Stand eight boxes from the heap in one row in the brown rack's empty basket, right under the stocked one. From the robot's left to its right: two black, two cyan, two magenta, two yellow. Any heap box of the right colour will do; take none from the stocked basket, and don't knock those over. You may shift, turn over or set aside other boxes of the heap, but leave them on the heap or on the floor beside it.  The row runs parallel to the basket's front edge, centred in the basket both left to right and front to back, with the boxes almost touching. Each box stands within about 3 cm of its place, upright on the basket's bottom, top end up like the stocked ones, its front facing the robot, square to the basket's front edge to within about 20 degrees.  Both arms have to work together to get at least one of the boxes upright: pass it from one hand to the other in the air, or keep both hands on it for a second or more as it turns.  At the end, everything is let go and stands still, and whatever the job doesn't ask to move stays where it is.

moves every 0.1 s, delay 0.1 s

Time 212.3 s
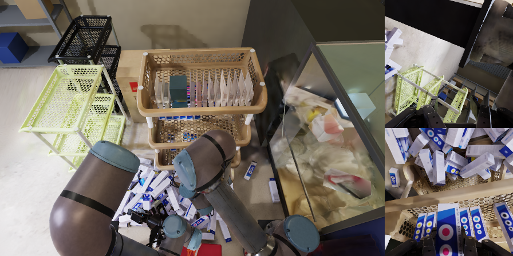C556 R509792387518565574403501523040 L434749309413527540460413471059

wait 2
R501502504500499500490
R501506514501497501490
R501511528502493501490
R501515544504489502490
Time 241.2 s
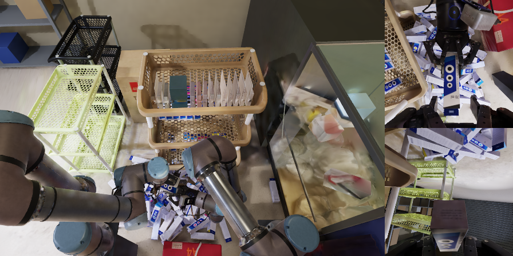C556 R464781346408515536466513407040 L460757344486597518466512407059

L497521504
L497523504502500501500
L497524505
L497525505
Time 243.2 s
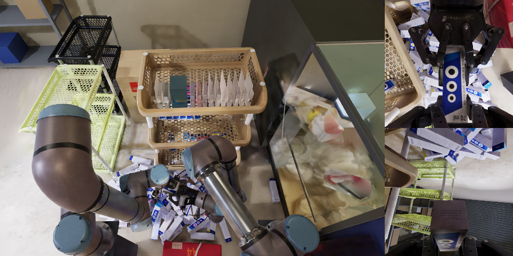C556 R464781346408515536466513407040 L458777348485597521466515407041

L499501500500500500460
R500499499500499500522
R500499499500499500522
R501499499500499500522
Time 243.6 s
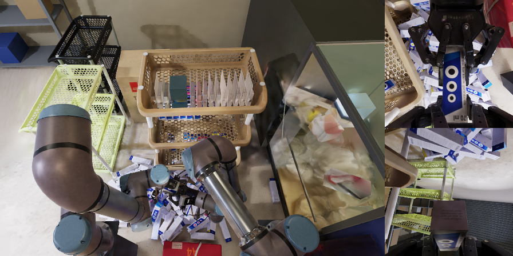C556 R464781346408515536466513407040 L458777348485597521466515407040

R501499499500500500522
R501499499500500500522 L499500500
R501500501499501500505 L498499500
R504495500 L495495502
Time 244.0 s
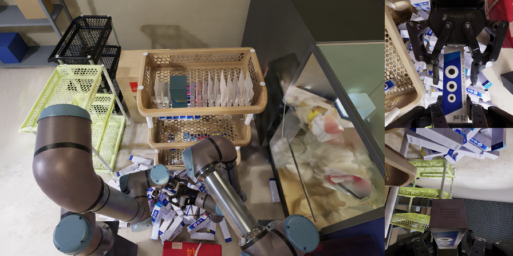C556 R464780345407514535467513407062 L458777348485597521466515407041

R508491499 L492492503
R511486498 L489488504
R513484497 L488487504
R513483496 L487485504
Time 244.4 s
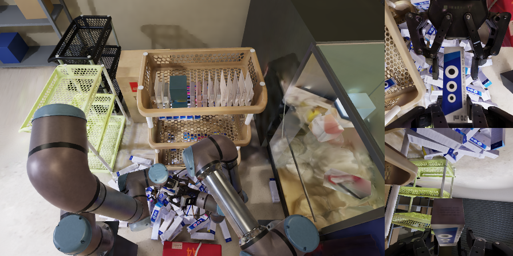C556 R466778345408514535466513407062 L457775349485597521466515407041

R514482496 L486485505
R514482496 L486484505
R514481496 L486484505
R512485497 L488487504
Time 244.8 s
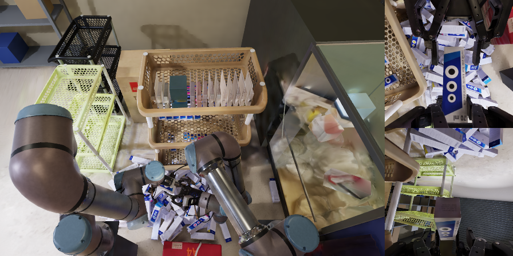C556 R469774343408514535466513407062 L453772350485597521466515407041

R509489499 L491491503
R505494500 L494494501
R503497501 L497497501
L498498500
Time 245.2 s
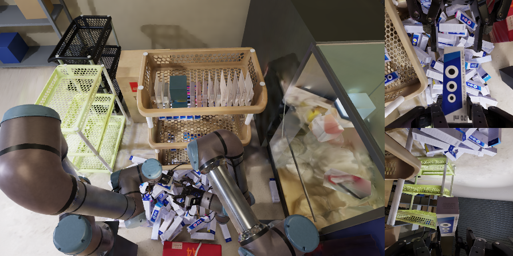C556 R471771342408514535466513407062 L451769351485597521466515407041

hold
hold
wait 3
R503494490499502498500
R511480470498505497500
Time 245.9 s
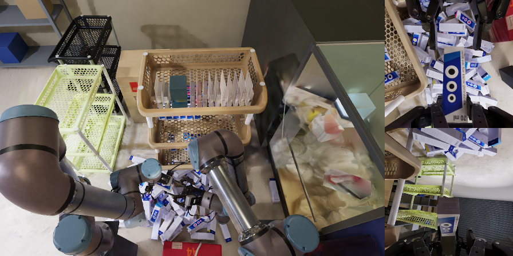C556 R471770343408515536466512407062 L451769351485597521466515407041

R515472460497506497500
R514474464498505497500
R510481474499504498500
R506488485
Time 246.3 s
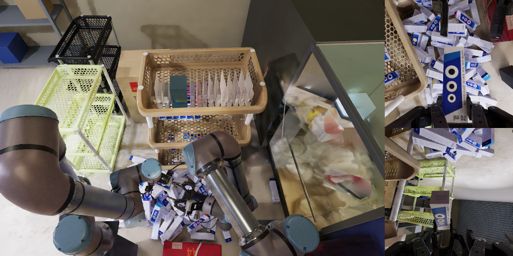C556 R474765335410518539462511408062 L451769351485597521466515407041

R503494492
R501497496
R500498497
R500499498
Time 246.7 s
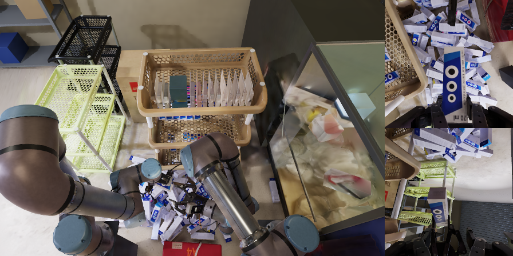C556 R475763333411519541461512409062 L451769351485597521466515407041

R500499498
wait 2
R499499500
R498500504498500500500
R497500510496501499500
R496501517494502498500
R496501526491504497500
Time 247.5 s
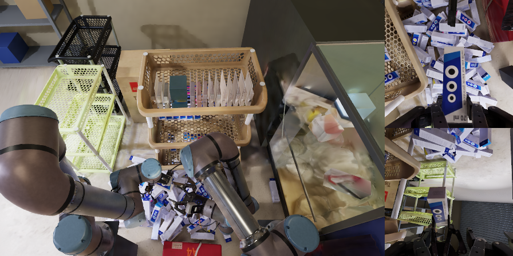C556 R475763333411519541461511409062 L451769351485597521466515407041

R495501533489505497500
R495500539487506496500
R496500545485508495500
R498499549482509494500
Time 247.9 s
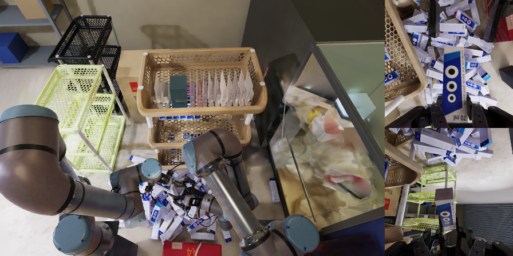C556 R474763341413525542457504410062 L451769351485597521466515407041

R500499553480510494500
R503498555478511494500
R506497555477512494500
R510495555476513493500
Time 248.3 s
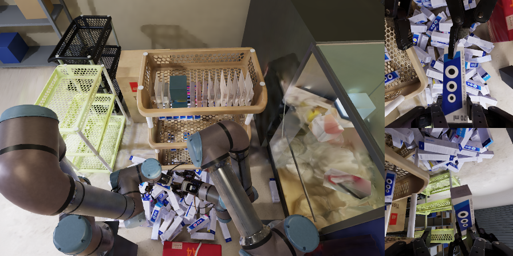C556 R474763353418536544450491414062 L451769351485597521466515407041

R514494553475514493500
R518493550474514493500
R522492546473515493500
R526490541473515493500
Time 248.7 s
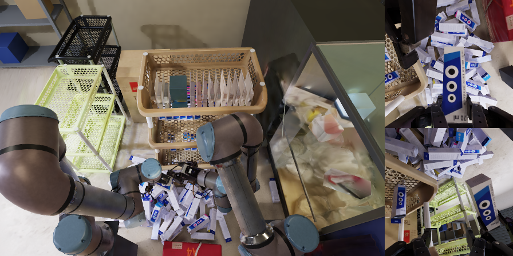C556 R477762366425549544440477423062 L451769351485597521466515407041

R530489536472516493500
R533488530472517493500
R536487524472517493500
R538486517473517493500
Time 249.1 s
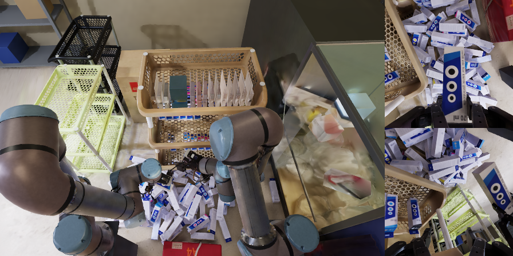C556 R484759375433563540430464439062 L451769351485597521466515407041

R540485511473517494500
R540485504474517494500
R541485499475516494500
R540485494476516494500
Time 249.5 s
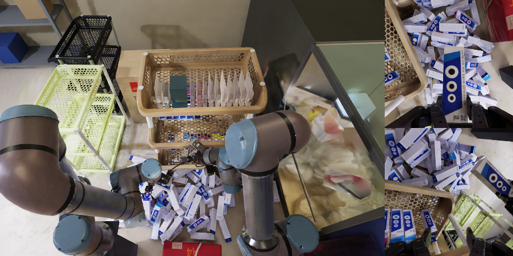C556 R493756378442574533420456458062 L451769351485597521466515407041

R539486490477515495500
R537486486479514495500
R534487484480513496500
R531488482482512496500
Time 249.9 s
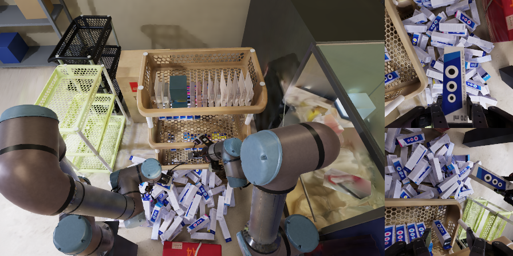C556 R502752375448582525415453478062 L451769351485597521466515407041

R528489482484511496500
R524490483486510497500
R520492485488509497500
R516493487490507498500
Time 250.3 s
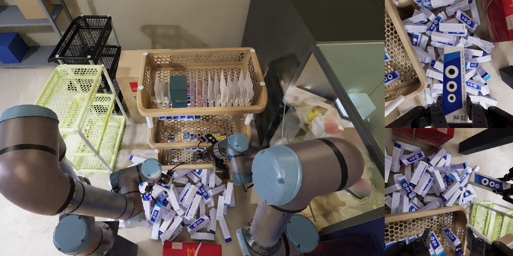C556 R509750371453586518412453493062 L451769351485597521466515407041

R512495491493505499500
R508497494496503499500
R505498497
R502499498
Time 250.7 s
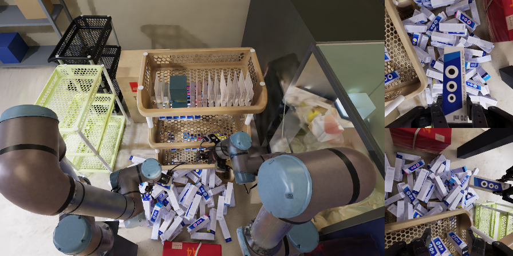C556 R512748368454588514411454500062 L451769351485597521466515407041

hold
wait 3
L502501502501501501490
L507502508502504501490
L515503518505509501490
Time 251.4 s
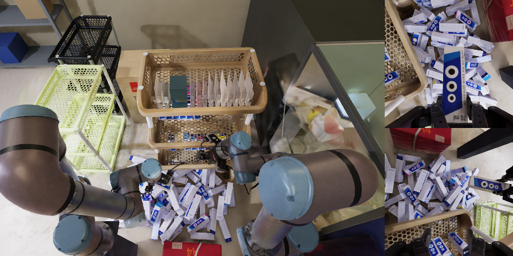C556 R512748368455588514411454501062 L451769351485597521465515407041

L524504529508515501490
L533506540511521502490
L541508550515526503490
L547509559518530505490
